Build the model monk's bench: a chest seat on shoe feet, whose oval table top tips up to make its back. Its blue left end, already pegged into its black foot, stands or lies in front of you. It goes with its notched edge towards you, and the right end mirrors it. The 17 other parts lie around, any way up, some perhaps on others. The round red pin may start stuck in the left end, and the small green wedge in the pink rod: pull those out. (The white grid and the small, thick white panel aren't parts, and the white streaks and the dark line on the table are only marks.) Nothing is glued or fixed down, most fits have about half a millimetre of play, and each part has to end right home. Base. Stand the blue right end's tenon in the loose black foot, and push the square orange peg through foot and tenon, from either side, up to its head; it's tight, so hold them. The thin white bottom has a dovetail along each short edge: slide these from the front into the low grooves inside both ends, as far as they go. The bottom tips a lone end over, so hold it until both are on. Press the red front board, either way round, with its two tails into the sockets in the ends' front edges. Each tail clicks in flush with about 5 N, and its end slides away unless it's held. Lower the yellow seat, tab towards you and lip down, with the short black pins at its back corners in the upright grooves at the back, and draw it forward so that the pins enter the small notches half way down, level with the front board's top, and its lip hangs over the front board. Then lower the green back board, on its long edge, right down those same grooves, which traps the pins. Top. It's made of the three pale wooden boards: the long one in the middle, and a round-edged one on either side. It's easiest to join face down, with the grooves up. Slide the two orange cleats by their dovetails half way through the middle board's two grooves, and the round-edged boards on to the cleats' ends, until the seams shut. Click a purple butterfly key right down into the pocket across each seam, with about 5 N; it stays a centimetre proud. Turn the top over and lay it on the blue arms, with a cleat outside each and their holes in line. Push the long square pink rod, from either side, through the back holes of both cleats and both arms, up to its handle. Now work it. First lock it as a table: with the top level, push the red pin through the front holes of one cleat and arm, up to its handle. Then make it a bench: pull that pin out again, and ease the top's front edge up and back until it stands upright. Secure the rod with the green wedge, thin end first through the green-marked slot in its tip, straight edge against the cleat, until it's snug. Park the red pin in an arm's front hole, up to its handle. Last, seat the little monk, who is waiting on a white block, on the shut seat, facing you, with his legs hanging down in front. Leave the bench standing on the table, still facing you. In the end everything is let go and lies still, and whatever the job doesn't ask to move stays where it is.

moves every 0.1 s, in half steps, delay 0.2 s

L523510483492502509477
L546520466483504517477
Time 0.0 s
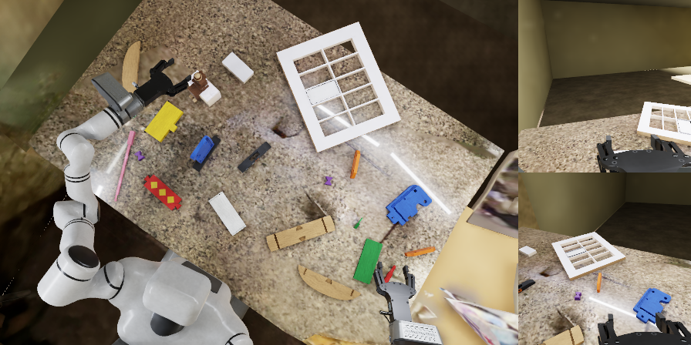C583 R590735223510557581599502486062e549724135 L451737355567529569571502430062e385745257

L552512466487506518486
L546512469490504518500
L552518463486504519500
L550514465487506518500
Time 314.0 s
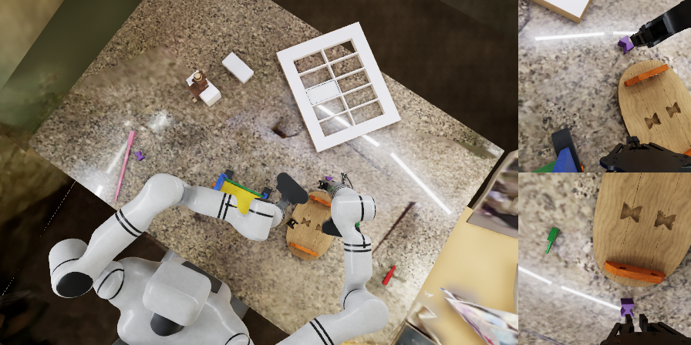C583 R559779280503597526401499517014e559701207 L528782255527596500569481430003e455695269

R506500500 L496502502
R506500500
R506500500
hold
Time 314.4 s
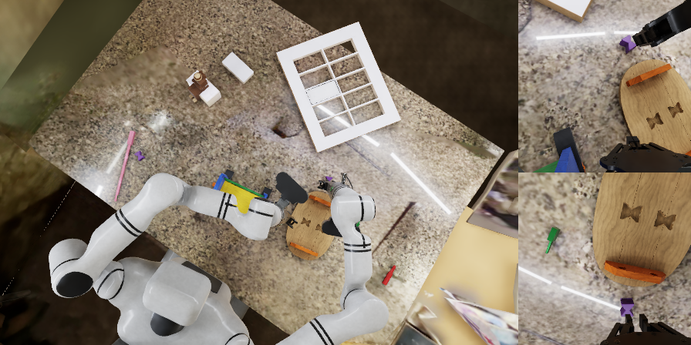C583 R560779280504597526401499517014e559701207 L528782256526596501569482430003e454695269

hold
hold
hold
R501506501500500500518
R501510501500500500518
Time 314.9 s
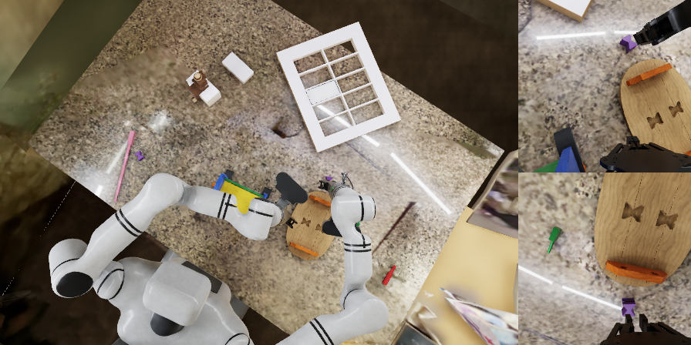C583 R560779280504597526401500517014e559702207 L528782255526597501569482430003e454695269

R499512501500500500511
R500514503
R501516501
R500514500
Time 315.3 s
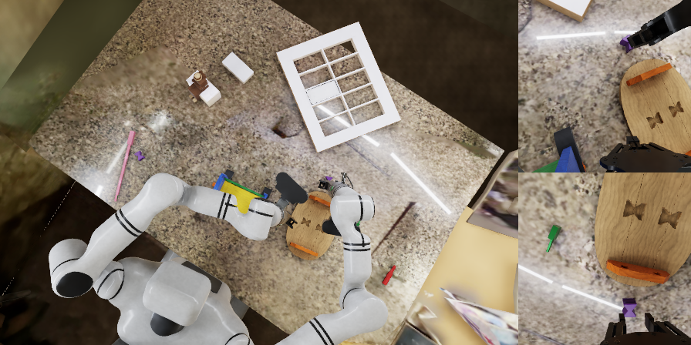C583 R560780281504596526401500517032e559702207 L528782255526597501569482430003e454695269

R500514500
R500514503
R500514503
R499514501
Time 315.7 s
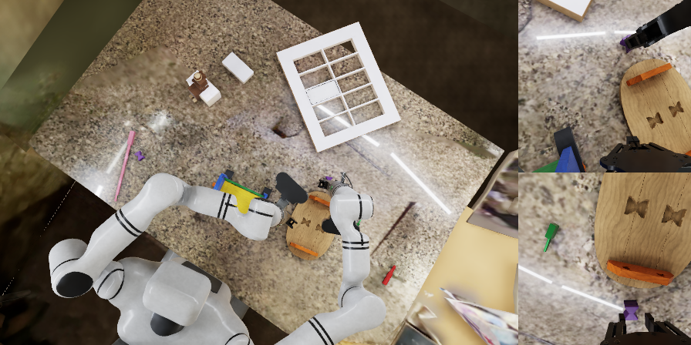C583 R561783281504596526401500517032e558703207 L528782255526597501569482430003e454695269

R499514501
R499514501
R501514501
R501514501
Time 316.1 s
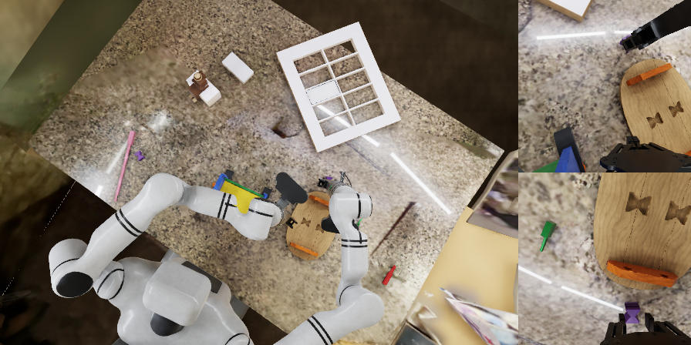C583 R561785282504596526401500517032e558705208 L528782255526597501569482430003e454695269

R500512500
R499514501
R500516503
R499514501
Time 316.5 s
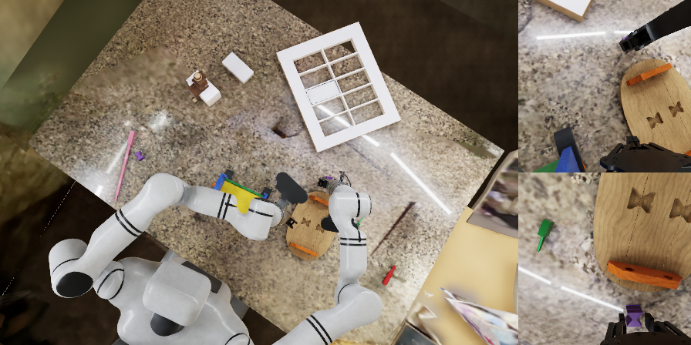C583 R561787283504596526401500517032e557706209 L528782255526597501569482430003e454695269

R497506500
hold
hold
hold
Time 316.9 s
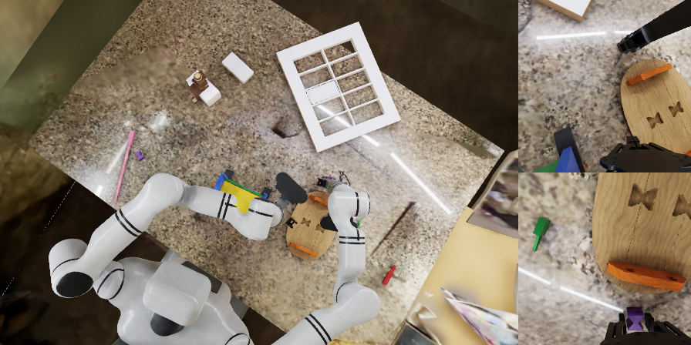C583 R561789283504596526401500517032e556707209 L528782255526597501569482430003e454695269

R501502499499502499468
R501502499499502499468
R497500500500500500481
R499500499500500500481
R500500500500500500481
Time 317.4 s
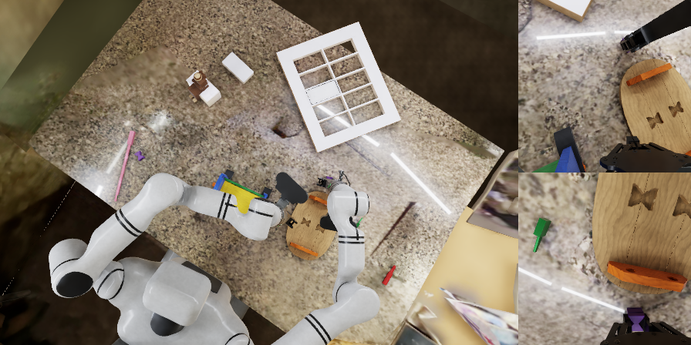C583 R561789283505597526402500517020e556707209 L528782255526597501569482430003e454695269

hold
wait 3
R500474500
R500450500
R498440496501486501490
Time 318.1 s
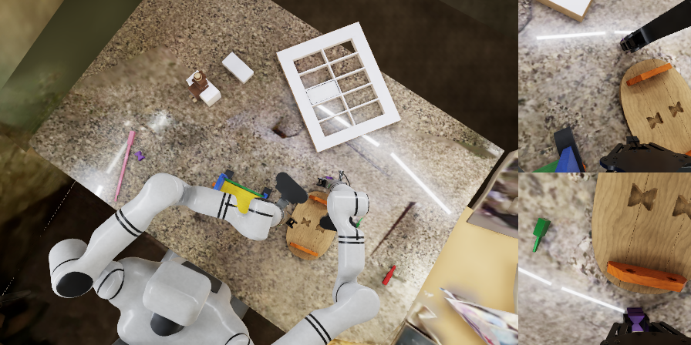C583 R561789283505597525402500517020e557706209 L528782255526597501569482430003e454695269

R496446486501474501490
R500456473500468500490
R498464466500464500490
R498472460499464501490
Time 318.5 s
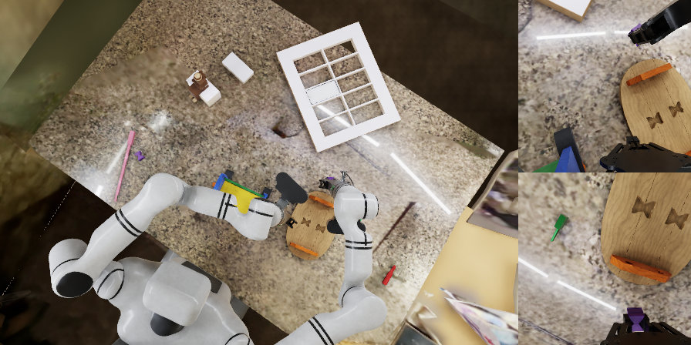C583 R560778281501596526400500503019e559701207 L528782255526597501569482430003e454695269

R496476456499464501490
R494484452500466500490
R494490452500466500490
R494496449499464501490
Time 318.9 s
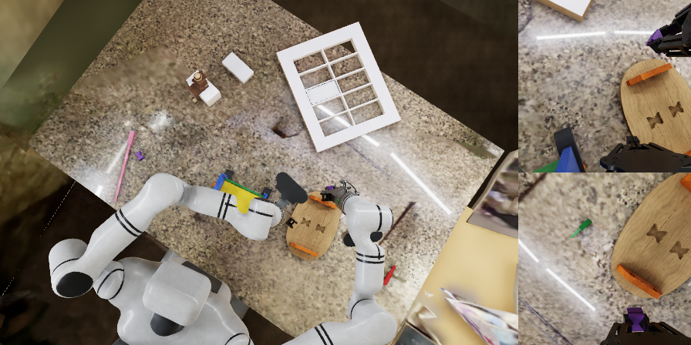C583 R558773273493597525403500475019e563699201 L528782255526597501569482430003e454695269

R493496451499464501490
R494502449499464501490
R493504451501464501490
R493508451500466500490
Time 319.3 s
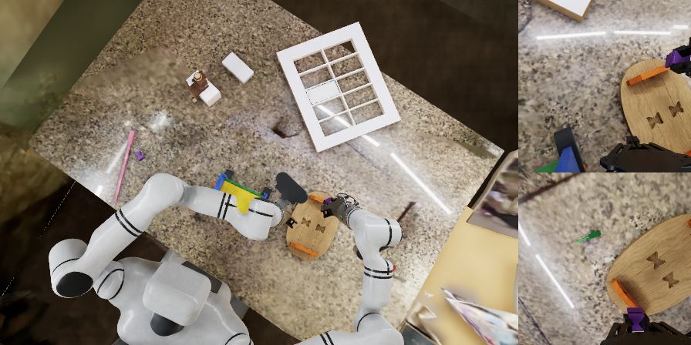C583 R557772264486597522414499449019e566699194 L528782255526597501569482430003e454695269

R493512451499464501490
R493514454499464501490
R493516456500466500490
R492522461500464500490
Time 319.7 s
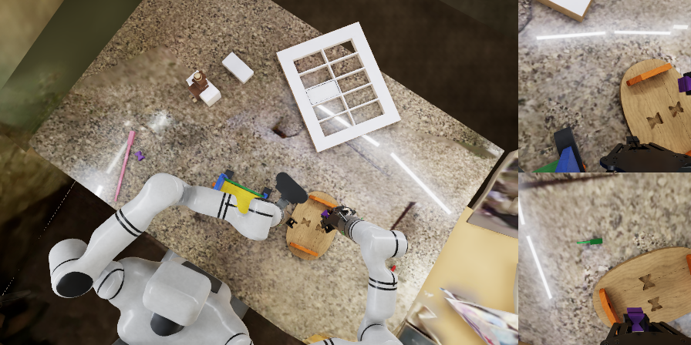C583 R555774254480596518431499427019e568700188 L528782255526597501569482430003e454695269

R494524465500466500490e501524487
R494518476499480501490e500520492
R495520485499486501490
R497522489501484501490
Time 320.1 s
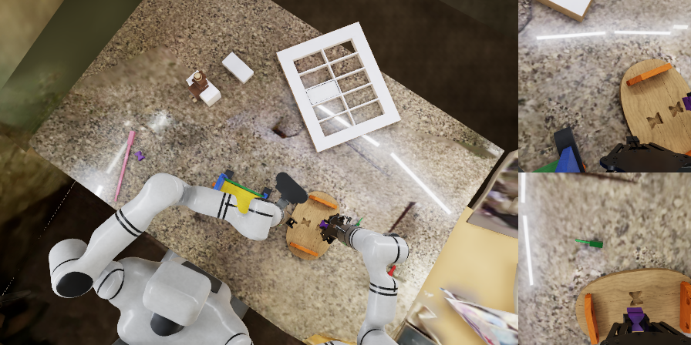C583 R554778247477596513451500413019e568703185 L528782255526597501569482430003e454695269

R497522489501486501490
R497514492500492500490
R497512497
R499514501
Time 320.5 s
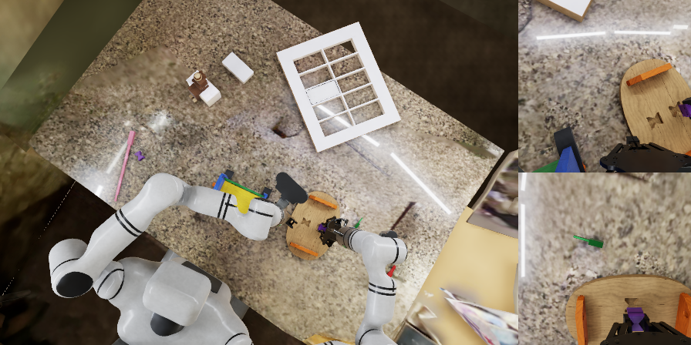C583 R553781245475596511461500408019e568705184 L528782255526597501569482430003e454695269

R499516499
R499516499
R499514499
R500508500
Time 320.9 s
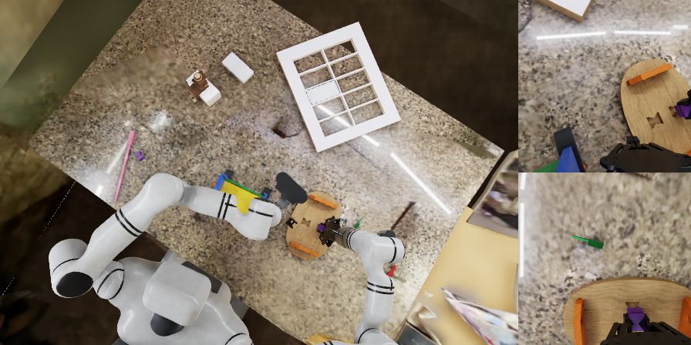C583 R553784245475596511461500408019e568706184 L528782255526597501569482430003e454695269

hold
hold
hold
hold
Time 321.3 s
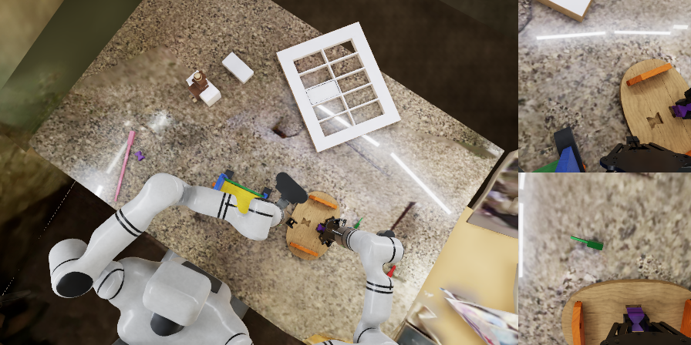C583 R553785245475596511461500408019e567707184 L528782255526597501569482430003e454695269

hold
R499504499
R497508500500500497490
R497506500
hold
R500504500
R500506500
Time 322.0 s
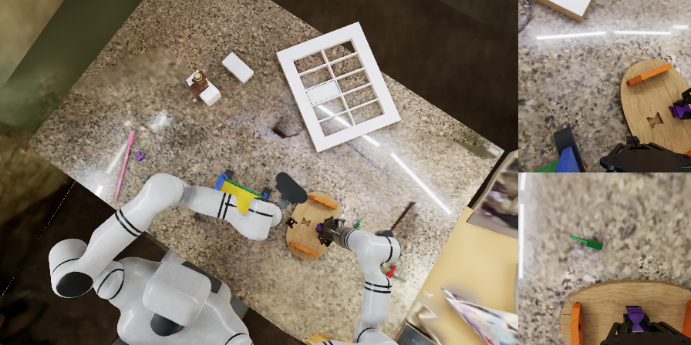C583 R553787245476597511461501408019e567708184 L528782255526597501569482430003e454695269

R500506500
R500504500
hold
hold
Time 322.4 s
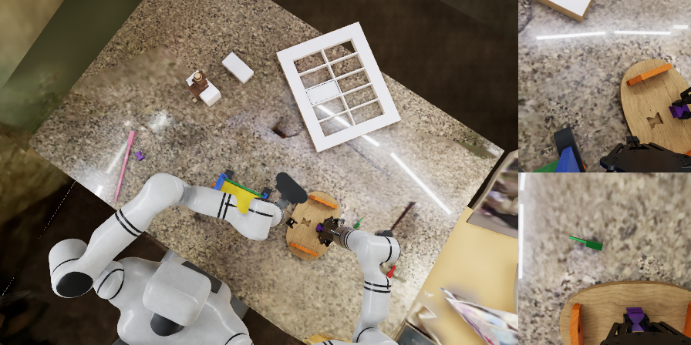C583 R553787245476597511461501408019e567708184 L528782255526597501569482430003e454695269

hold
hold
R500502500500500500514
R500502500500500500507
R500500500500500500505
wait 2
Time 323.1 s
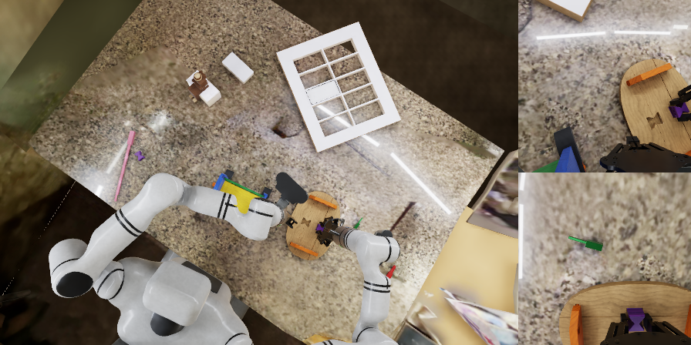C583 R553788245476597511461501408027e567708184 L528782255526597501569482430003e454695269

hold
R501494499
R503488500
R495476503
R485470508
R488480508
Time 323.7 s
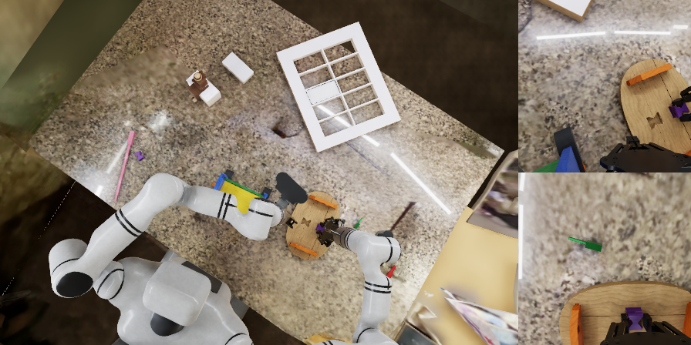C583 R553786244476597510461500408026e567707184 L528782255526597501569482430003e454695269

R496492504
hold
hold
hold
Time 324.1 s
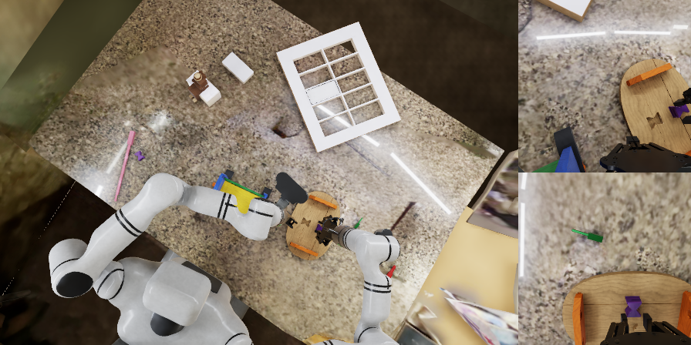C583 R551783245476597511461501408026e568706185 L528782255526597501569482430003e454695269

R500498500500500500480
R500500500500500500480
R500500500500500500489
hold
hold
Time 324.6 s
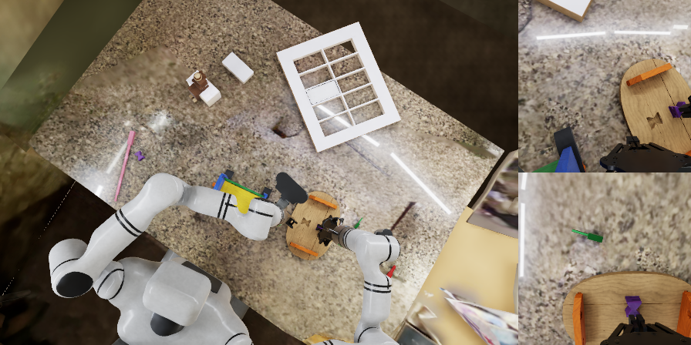C583 R551783245476597511461501408005e568706185 L528782255526597501569482430003e454695269

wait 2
R500504500
R500508500
R500510500
R499510499
R500510500
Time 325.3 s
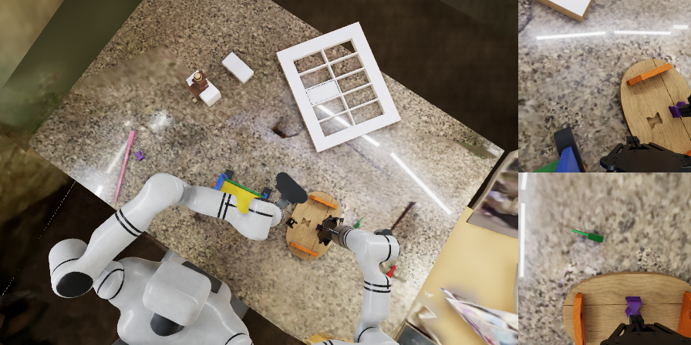C583 R551784245476597511461501408004e568706185 L528782255526597501569482430003e454695269

R500510500
R500508500
R499508499
R499508499
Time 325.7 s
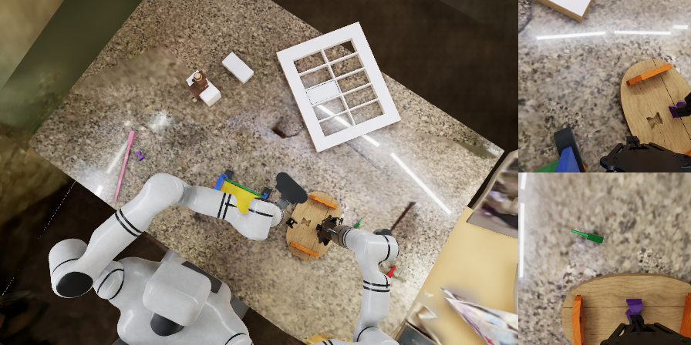C583 R551785245476597511461501408004e567707185 L528782255526597501569482430003e454695269

R499508499
R501508499
R501510499
R501510499
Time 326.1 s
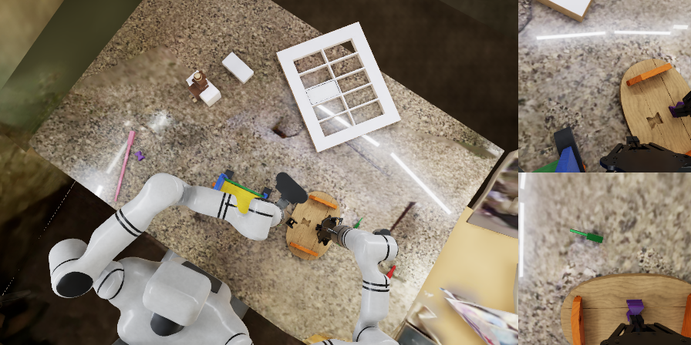C583 R551786246476597511461501408003e567707185 L528782255526597501569482430003e454695269

R499508499
R499508499
R500500500
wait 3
R499476499 L496454499500490500530
R500450497 L494408497500482503530
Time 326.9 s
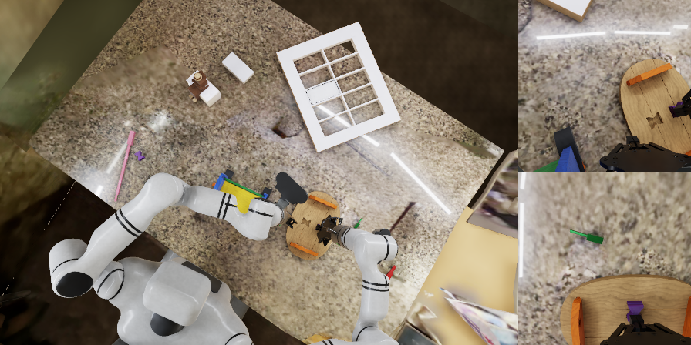C583 R551786246476597511461501408003e567707185 L528782255526597501569482430003e454694269

R501458501 L495398503501484501519
R503484500 L486418509501484501500
R499494499 L481428510500486503500
R500496500 L490454505500492500500
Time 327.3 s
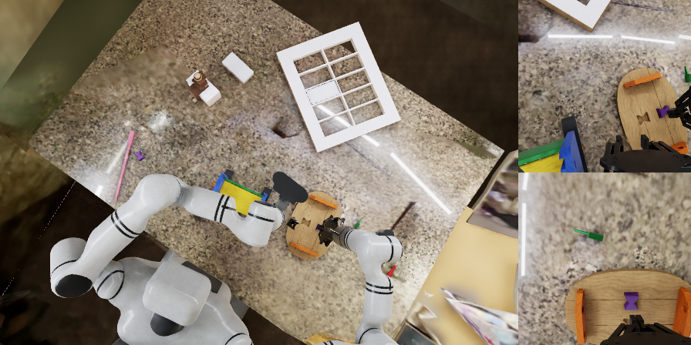C583 R551780245476597511461501408003e568704185 L526767255524597503577483439032e454686268

R500496500 L482458511500490500500
L465450515497486503500
R500496500 L461436519497484503500
L478460513500490500500
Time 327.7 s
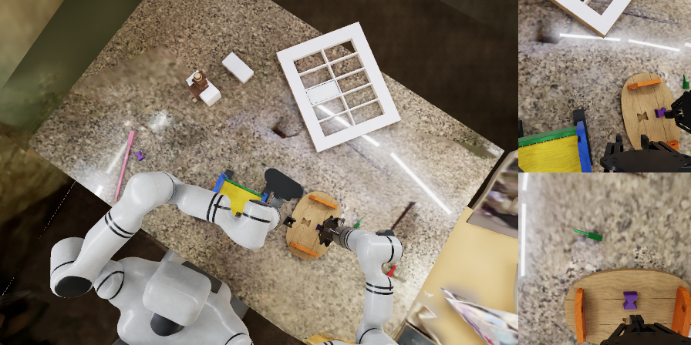C583 R551780245476597511461501408003e568704185 L521757257522597504582483446032e452680269

L471470517501490501500
L453470522499484504500e472492523
R499496501 L442464532497480503500e462490528
L462480522499490501500
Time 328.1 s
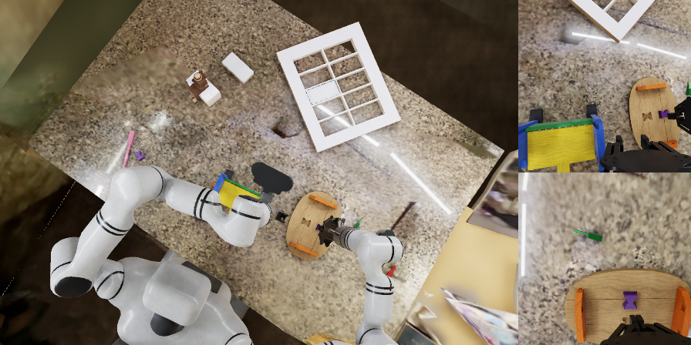C583 R551779245476597511461501408003e568704185 L515748259520598505587484454032e448675271

L459488522497490503500
L446490524496484504500
R500498500 L433490536497480503500
L457492524499488501500
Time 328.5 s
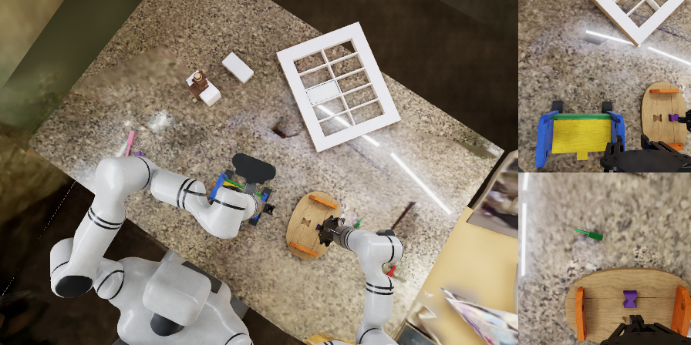C583 R551779245476597511461501408003e568704185 L505744264518598505592485463032e442673276

L457498524499490501500
R500498500 L445502526496486502500
L431504535496482504500
L455502524497488503500
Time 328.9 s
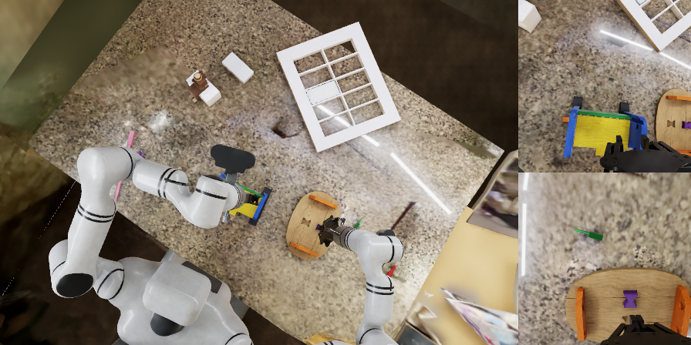C583 R551779245476597511461501408003e568704185 L495743269516599506595486473032e433673280

R500498500 L457506521499488501500e463514518
L445510526496484502500e452518521
L428514535496482504500
L453508522499488501500
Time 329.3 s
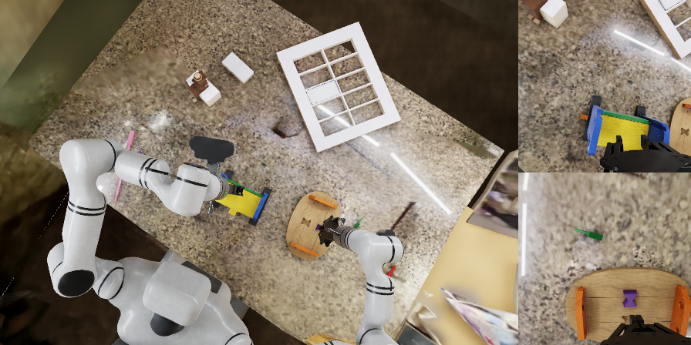C583 R551778245476597511461501408003e568703185 L485744274514599505598487483032e425674284

L454510521499488501500
L446514524497486503500
L432516531497482503500
L456510519499488501500
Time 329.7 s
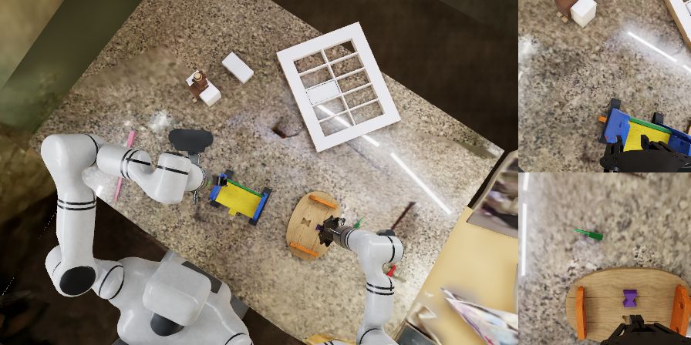C583 R551778245476597511461501408003e568703185 L474746279511599505599489492032e415676287

L456514519499488501500
L446520521496484502500
L432524528496480504500e439524502
L457514518499488501500e462518501
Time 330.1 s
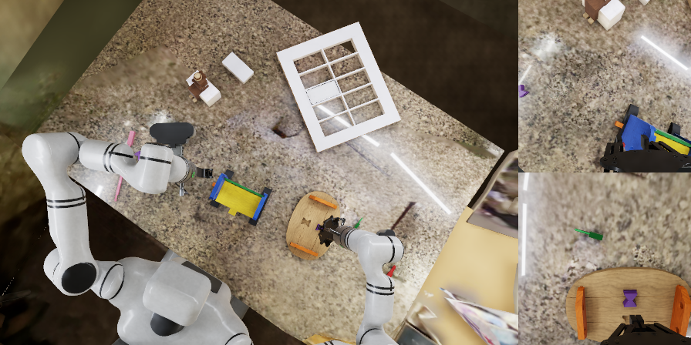C583 R551778245476597511461501408003e568703185 L464749283510599504600490502032e405677288

R500502500 L456520517499488501500
L446526521497484503500
L433532526497480503500
L458520517499486501500
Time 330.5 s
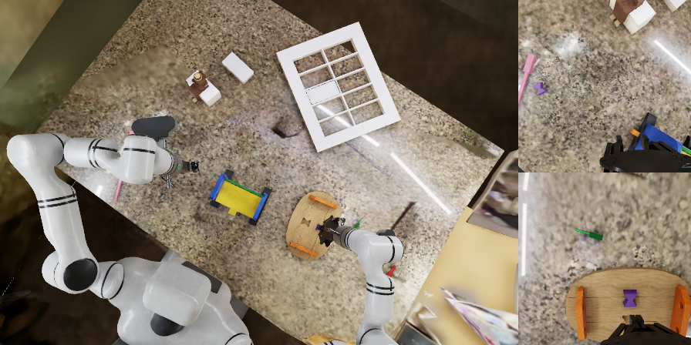C583 R551778245476597511461501408003e568703185 L453753287508600504599492512032e396680287

R500504500 L457522515499486501500
R500504500 L447528520499484501500
R500504500 L433536524497480503500
L460522515497486503500
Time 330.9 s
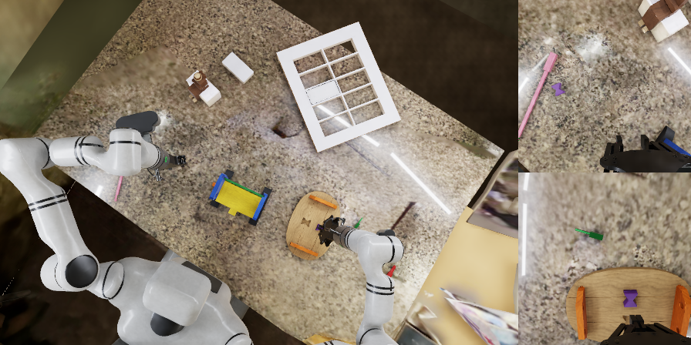C583 R551778245476597511461501408003e568703185 L444758291506600503597493522032e387682285

R501504499 L458524514497486503500e470518489
L449532518499484501500e461522484
L433540518497480503500
L458524511499486501500
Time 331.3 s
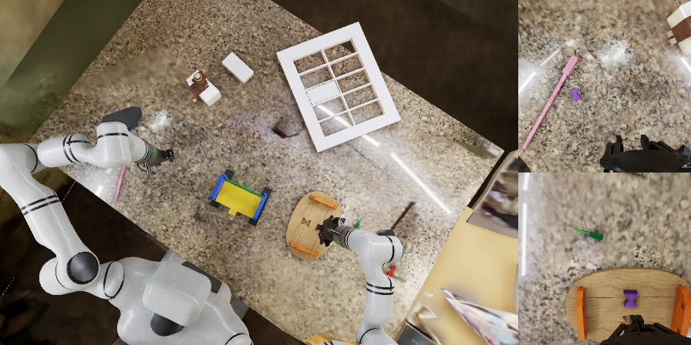C583 R551779245476597511461501408003e568704185 L434763295504600503594495533032e379685283

R500504500 L458524511499486501500
L450532517499484501500
L439538518497480503500
L458526511499486501500
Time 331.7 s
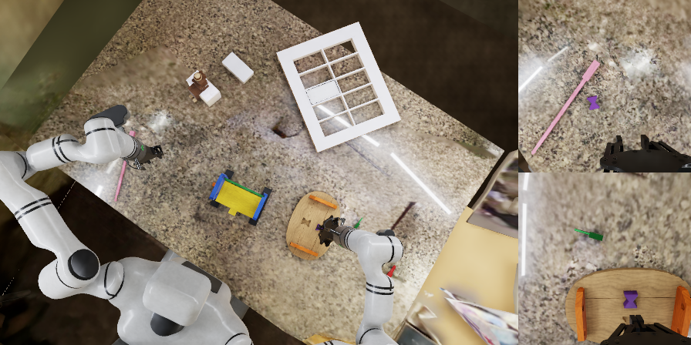C583 R551779245476597511461501408003e568704185 L424769298503600502590497543032e372687279

R500502500 L464522508499488501500
L468520509499490501500
L468520509499490501500
R500502500 L475516507499492501500
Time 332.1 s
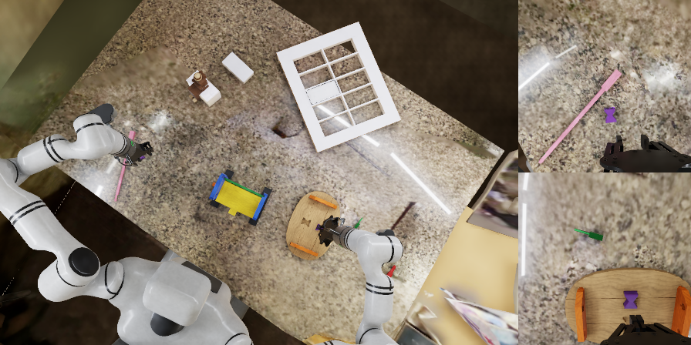C583 R551779245476597511461501408003e568704185 L416774300502600501586498551032e367688276

L478514504499492501500
L483510504
L485510502500496500500
L486508504
